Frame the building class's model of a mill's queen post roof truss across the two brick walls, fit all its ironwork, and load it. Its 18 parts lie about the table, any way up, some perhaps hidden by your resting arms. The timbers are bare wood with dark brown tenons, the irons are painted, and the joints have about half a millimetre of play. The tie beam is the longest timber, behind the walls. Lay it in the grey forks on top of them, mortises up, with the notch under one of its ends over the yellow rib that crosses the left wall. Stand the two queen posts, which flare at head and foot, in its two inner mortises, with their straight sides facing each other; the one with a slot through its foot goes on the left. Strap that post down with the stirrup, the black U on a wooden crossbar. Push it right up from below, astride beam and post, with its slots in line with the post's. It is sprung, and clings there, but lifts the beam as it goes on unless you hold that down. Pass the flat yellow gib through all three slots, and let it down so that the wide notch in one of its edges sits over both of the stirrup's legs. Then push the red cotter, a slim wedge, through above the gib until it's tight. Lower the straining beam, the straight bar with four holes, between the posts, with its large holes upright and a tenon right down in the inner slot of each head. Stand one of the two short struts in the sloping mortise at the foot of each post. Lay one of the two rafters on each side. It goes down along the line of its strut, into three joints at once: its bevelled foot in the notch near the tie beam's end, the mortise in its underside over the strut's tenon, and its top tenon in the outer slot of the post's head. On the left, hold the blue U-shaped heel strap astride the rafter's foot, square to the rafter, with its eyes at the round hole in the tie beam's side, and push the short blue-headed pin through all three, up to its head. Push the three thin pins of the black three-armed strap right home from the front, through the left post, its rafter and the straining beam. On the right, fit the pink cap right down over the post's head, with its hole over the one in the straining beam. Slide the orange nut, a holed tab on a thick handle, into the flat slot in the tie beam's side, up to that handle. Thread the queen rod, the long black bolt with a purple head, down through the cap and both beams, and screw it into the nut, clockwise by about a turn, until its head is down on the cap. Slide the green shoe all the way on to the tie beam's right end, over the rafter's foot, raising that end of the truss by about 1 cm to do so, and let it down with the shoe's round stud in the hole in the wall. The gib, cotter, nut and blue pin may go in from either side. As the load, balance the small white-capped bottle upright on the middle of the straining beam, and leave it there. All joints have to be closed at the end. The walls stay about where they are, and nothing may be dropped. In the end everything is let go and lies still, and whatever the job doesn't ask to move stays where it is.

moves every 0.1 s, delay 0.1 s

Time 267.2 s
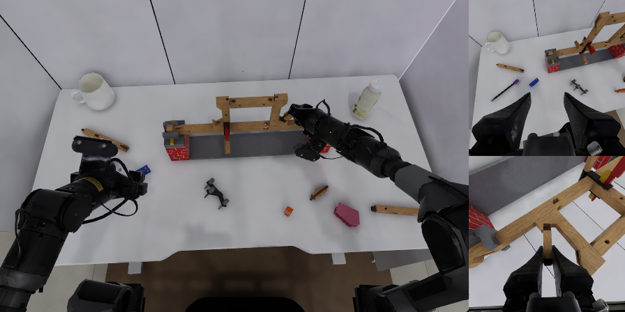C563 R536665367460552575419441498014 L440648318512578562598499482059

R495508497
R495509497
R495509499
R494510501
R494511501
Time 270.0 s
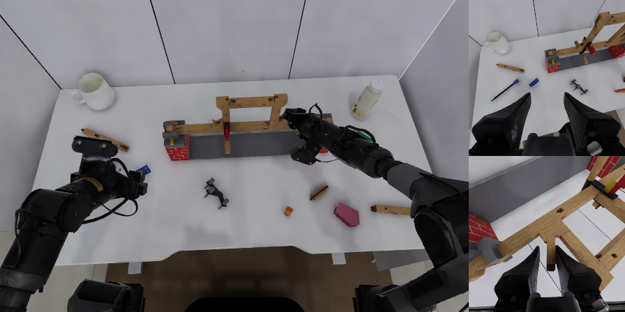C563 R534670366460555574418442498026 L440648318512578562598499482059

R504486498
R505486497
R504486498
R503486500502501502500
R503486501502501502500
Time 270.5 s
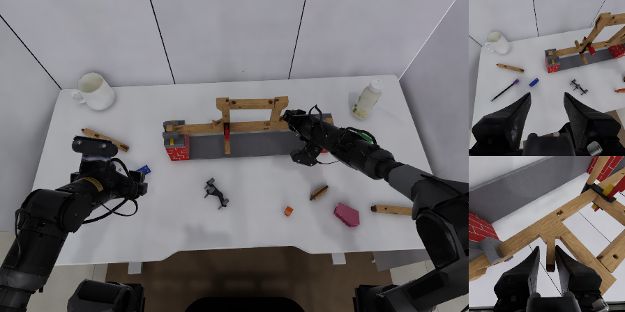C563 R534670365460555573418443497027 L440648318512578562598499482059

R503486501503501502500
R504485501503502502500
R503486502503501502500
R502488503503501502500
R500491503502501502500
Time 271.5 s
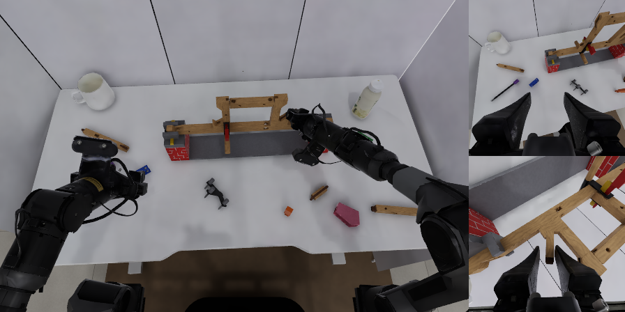C563 R535667365460554574418443498027 L440648318512578562598499482059

R499498501
hold
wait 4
R501497496
R504495491
R506494488
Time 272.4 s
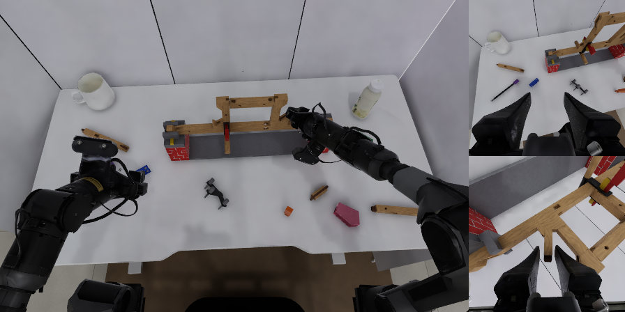C563 R535666365460553575418442497027 L440648318512578562598499482059

R508496486
R520499485496506499500
R530499484494512498500
R537506489491518497522
R539513494490521497522
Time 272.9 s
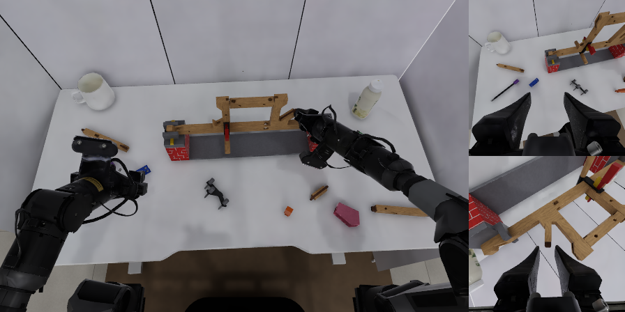C563 R541661360465554577418443502032 L440648318512578562598499482059

R538521495487523497510
R537525494486523497500
R533526491486522496500
R529526488485520495500
R523529482482518496500
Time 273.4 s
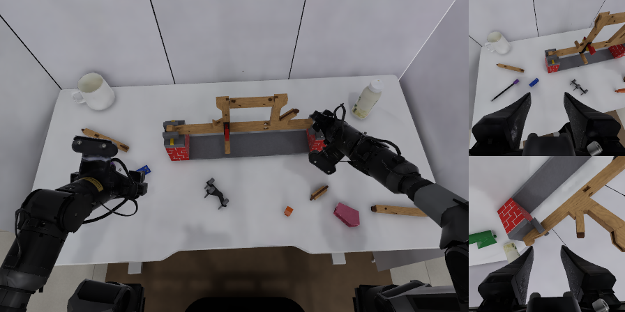C563 R555667357489567574421449535048 L440648318512578562598499482059

R520532478479516497500
R514534473477514498500
R510534470476512498500
R505533466476511499500
R502532463475509500500
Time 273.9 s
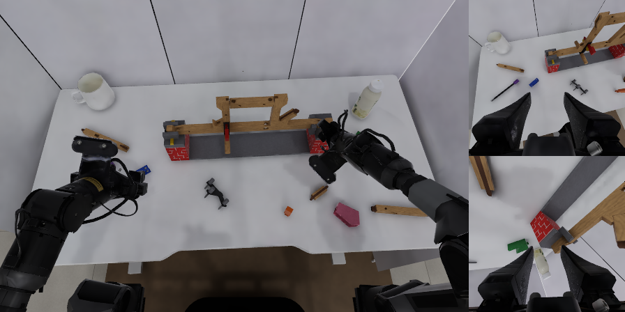C563 R561676350504582557430462560048 L440648318512578562598499482059

R498531460474507501500
R494530458474506501500
R491528457474505502500
R489525459476504503500
R491519468481502502500
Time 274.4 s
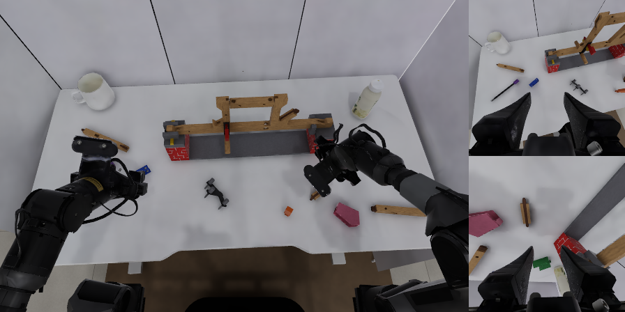C563 R560687334505597525439483577048 L440648318512578562598499482059

R492517472484501502500
R493516476486500501500
R494515477487500501500
R494515479488500501500
R497511483491500500500
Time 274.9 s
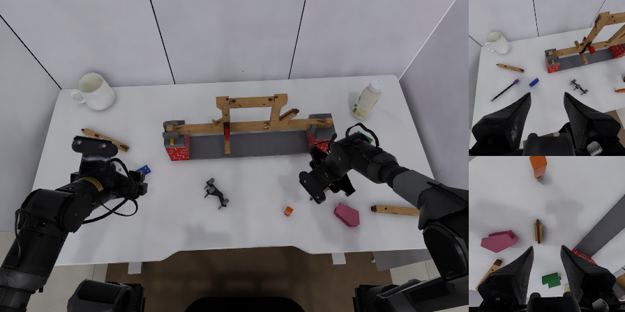C563 R556691326501600509441493581048 L440648318512578562598499482059

R498511486492500500500
R499513486493500499500
R499514486493500499500
R499515486493500499500
R499515486493500500500
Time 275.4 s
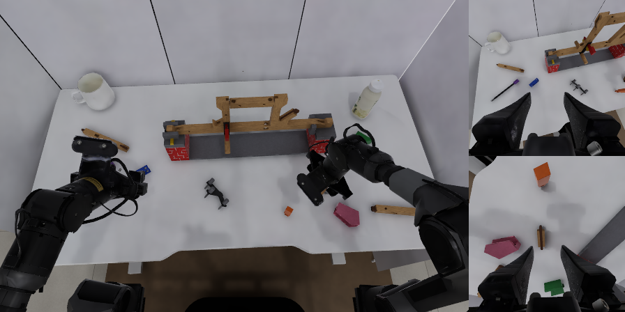C563 R555693324500600505442496581048 L440648318512578562598499482059

R500513487494499500500
R500511489495499499500
R501508491496499499500
R501507492496500499500
R501507492496500499500
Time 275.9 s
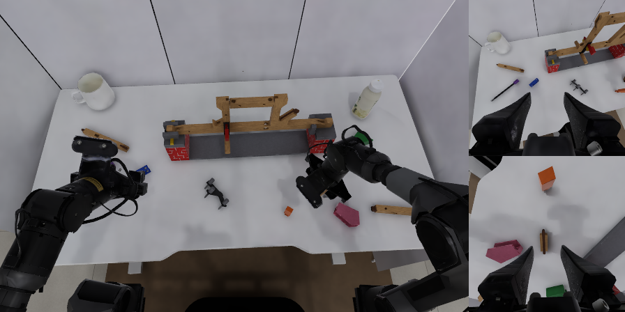C563 R554695322499600502442498581048 L440648318512578562598499482059

R501507492496500499500
R501506493497500499500
R501504495
R500502498
hold
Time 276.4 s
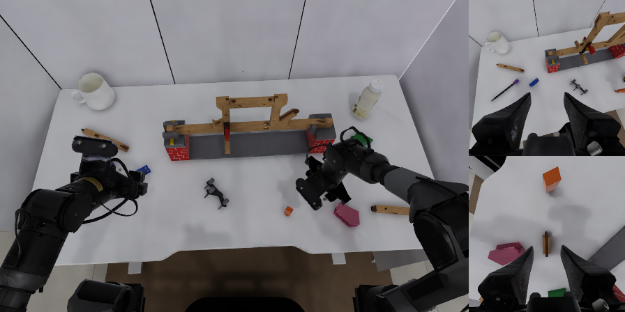C563 R555697320500600499442501581048 L440648318512578562598499482059

hold
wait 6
R501507500501500500486
R502514501501500500486
R502516501501500500494
R502514502
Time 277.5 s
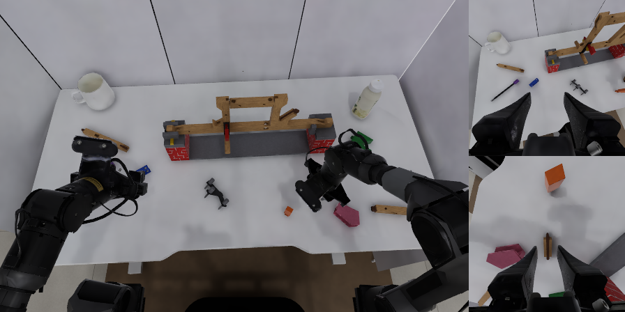C563 R555699320500600499442501581035 L440648318512578562598499482059

R502512502
R502508501
R502507501
R502508500
R502509501
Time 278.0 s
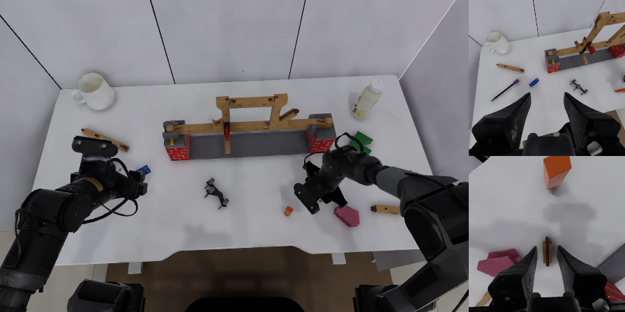C563 R554704320500600499442501581035 L440648318512578562598499482059

R502508500
R502507501
R502504501
R502502500
R503501500
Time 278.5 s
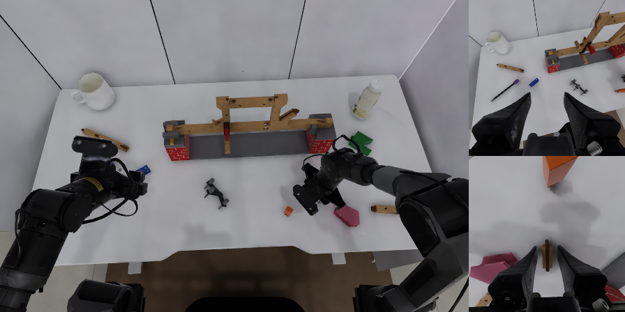C563 R554707320500600499442501581035 L440648318512578562598499482059

R503501500
R503500500
R502500500
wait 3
R501500501500500499466
R501500501500500499466
R501500501500500500481
R500500501500500500484
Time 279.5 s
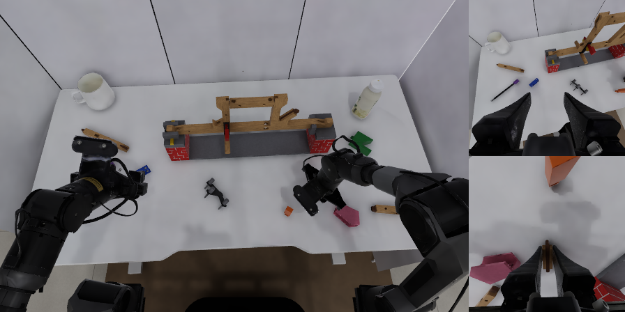C563 R555707320500600499441501581017 L440648318512578562598499482059

R500500501500500500484
R500500501500500500484
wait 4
R499493501
R499487501
R496475501500507502490
R493463502500514504490
R490464502500520506490
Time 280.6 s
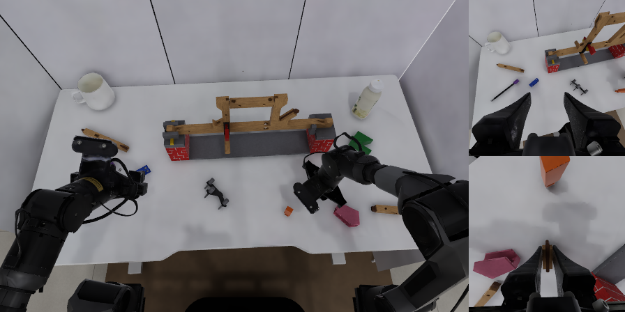C563 R554703321500600500443500582017 L440648318512578562598499482059

R488469501500524508490
R488475501499525509490
R487477501499525509490
R487478501498524510490
R486479501498524510490
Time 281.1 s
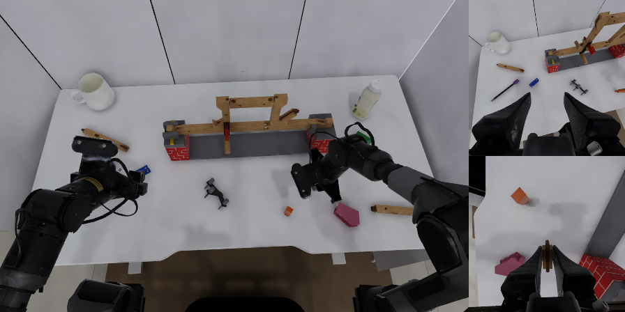C563 R550693323491600502472495596017 L440648318512578562598499482059

R486480502498524510490
R486480502498524510490
R486480502497524510490
R486479502497524511490
R486479502497524511490
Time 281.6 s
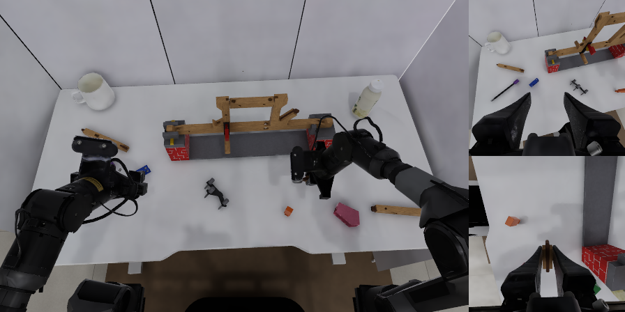C563 R545687325480598505505496600017 L440648318512578562598499482059

R486479503496524511490
R486479503496523512490
R486479503496523512490
R486478503495523512490
R486478504495523512490
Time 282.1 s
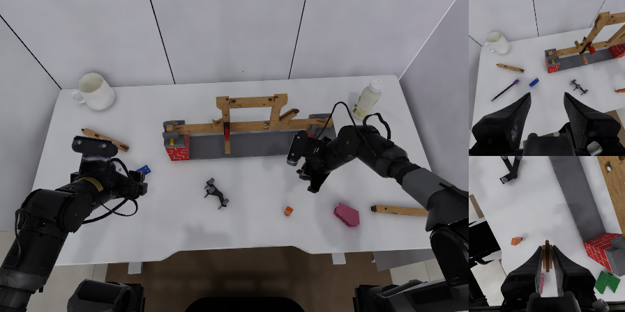C563 R540681327470595508536504593017 L440648318512578562598499482059

R486478504495523512490
R486478504494522513490
R486477504494522513490
R486476505494522513490
R486475505494521514490
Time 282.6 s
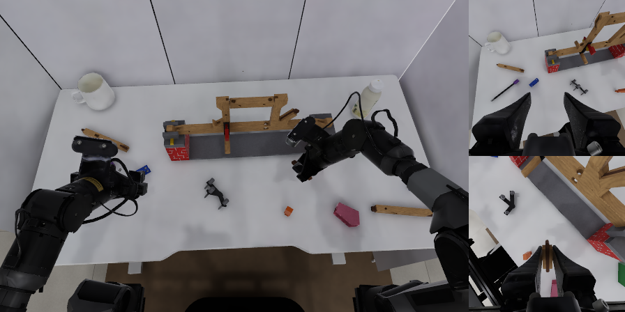C563 R535674330460591513562517577017 L440648318512578562598499482059

R486475505494521514490
R486475505494521514490
R486475505493521514490
R486474506493520515490
R486473508493520515490
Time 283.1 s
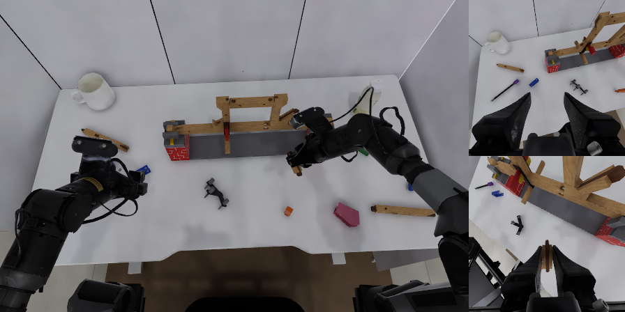C563 R530667333450585517577535553017 L440648318512578562598499482059

R486473508493520516490
R486472509493520516490
R486472509494520516490
R486471510494519516490
R486471510493519516490
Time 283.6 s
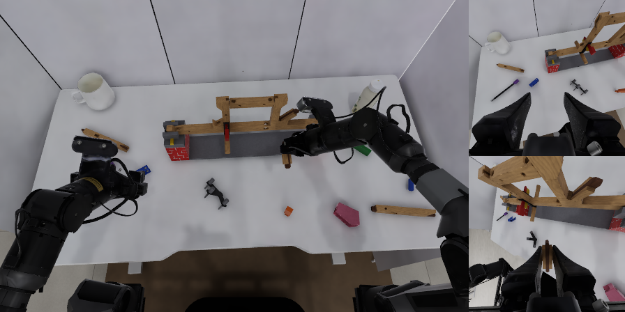C563 R526660337441577523580554525017 L440648318512578562598499482059

R486471510493518517490
R487470510493518517490
R487470510493518517490
R488469510492518518490
R488470510492518518490
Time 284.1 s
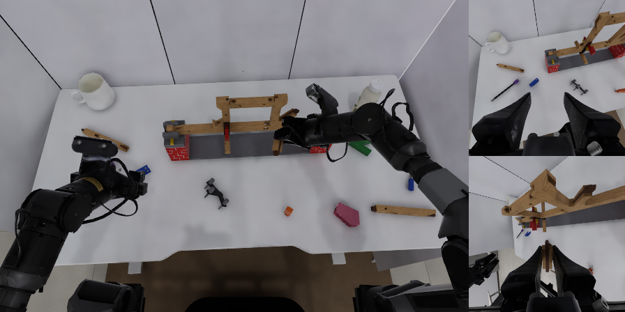C563 R521652341433568531571571498017 L440648318512578562598499482059

R488470510492517518490 L507493506500501498480
R488470510492516518490 L514485513501503496480
R490471509493514516490 L522477520502505495491
R491474508494512515490 L527475522501507494500
R491476506494511514490 L529476522500508494500
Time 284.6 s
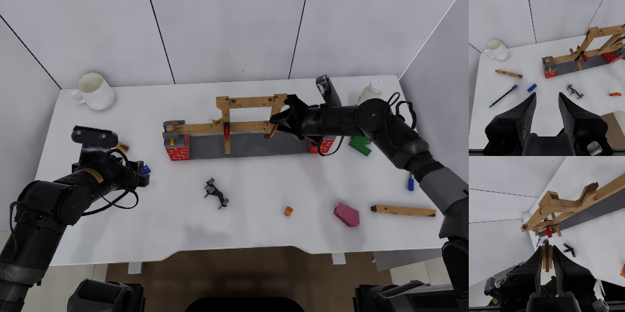C563 R519644346429558539551582473018 L444642322516575565598497479040

R491477506495510514490 L530476521500508494500
R492477506494510513490 L531477521500509494500
R492477506495510513490 L531478521500508494500
R492478506494510513490 L532479520500509494500
R492478506494510514490 L534479519500509494500
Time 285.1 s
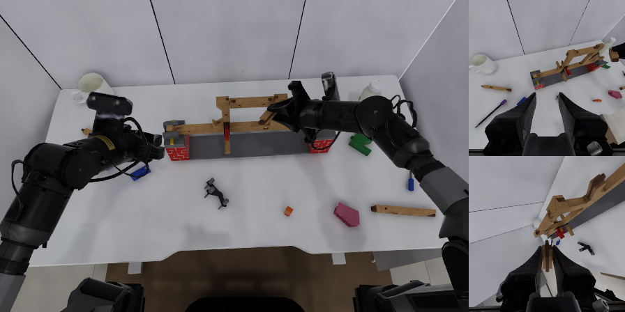C563 R517639350427551545533585459018 L456632332528572564595489470040

R493478505494509514490 L534480519500509494500
R493479505494509514490 L535480518500509494500
R493479506494509513490 L537481518501510494500
R493480506494509513490 L537482517501510494500
R494480506493509514490 L538483516500510494500
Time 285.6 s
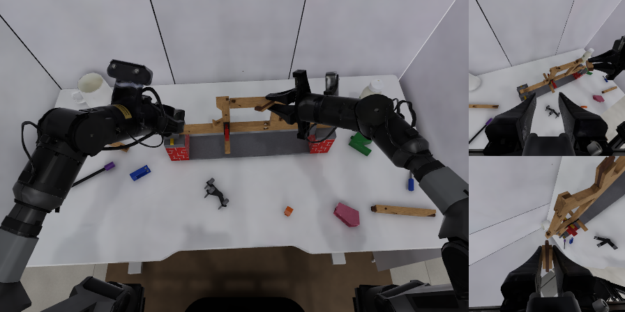C563 R516633353426543551512584447018 L469622340541567562590483459040

R494481506493508514490 L539483516500510494500
R494482506493508514490 L539484514500510494500
R494483506493508514490 L541486513501510494500
R494484506493508514490 L542487513501510494500
R495484506493508513490 L541488512501510494500
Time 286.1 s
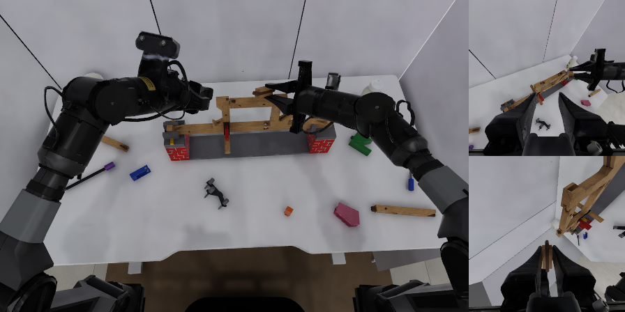C563 R515629357426536557491579439017 L484615347554561558582477449040

R496487504495505509490 L529492508500507496500
R496488503496505509490 L526495506500506497500
R496489502496504508490 L525497506500506497500
R496489502496504508490 L525498505500506497500
R496491501497503507490 L523499504500506497500
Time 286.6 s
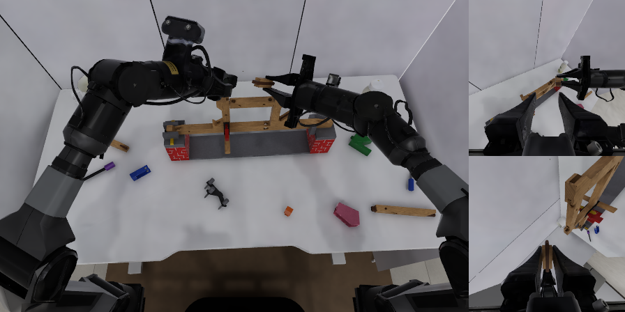C563 R515626359427532561477572435017 L496612352561557555577473442040

R496491501498503506490 L519499503500505497500
R496491500498502506490 L516499503500504498500
R496492500498502505490 L514500504500503498500
R496492500498501505490 L513500504
R496492500499501505490 L513501503
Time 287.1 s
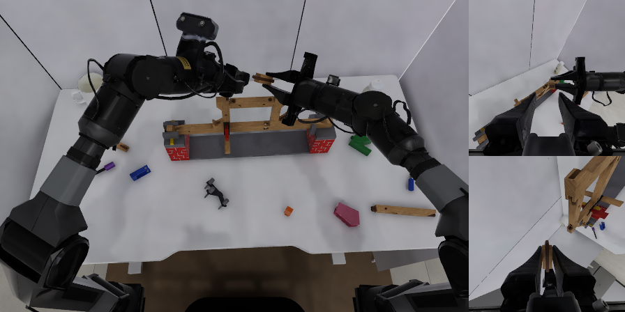C563 R515625360428531563471568433017 L501612353565556552574471439040

R496492499499501505490 L513501503
R496492499499501504490 L511500503501502498500
R497493499 L508500503
R497494498 L506499502
R497494498 L505499501
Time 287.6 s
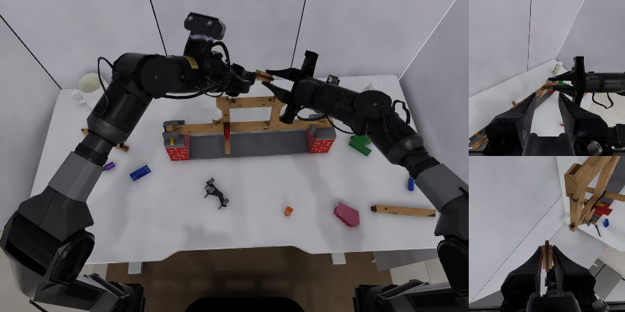C563 R514624361428529563467566432017 L504613354566555551573471438040

R497495498 L505499501
R497495498 L505500501
R497495498 L505500501
R498496498 L504499500
R499497499 L502498500
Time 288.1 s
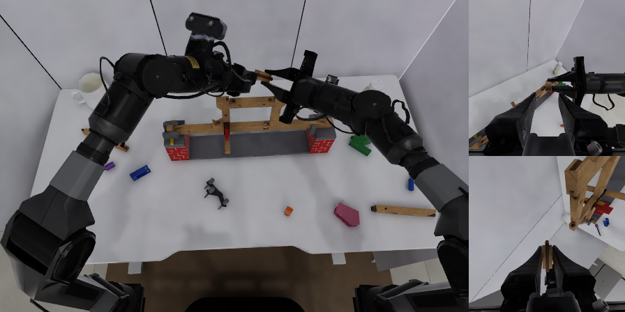C563 R514624361428529563467566432017 L505613354566555551572471437040

R500498499
R500498499
hold
hold
hold
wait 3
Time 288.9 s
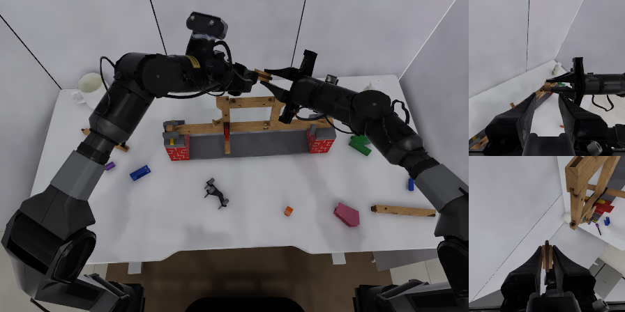C563 R513623361428528563466566432017 L505612354567554551572471437040

hold
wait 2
L505504504500500500488
L510508508499500501488
L511508508499500501494
L510508507
